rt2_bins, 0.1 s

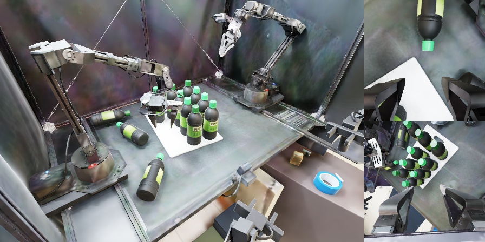R 46 -182 346, 9 57 -82, 52 -73 -44, 56. L -41 194 150, -22 18 -96, 66 75 -1, 56. Camera -570 479 604, 66 -47 -59, -58 -82 0

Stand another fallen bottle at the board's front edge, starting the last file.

0 128 128 128 128 128 128 40 123 133 119 129 129 126 40
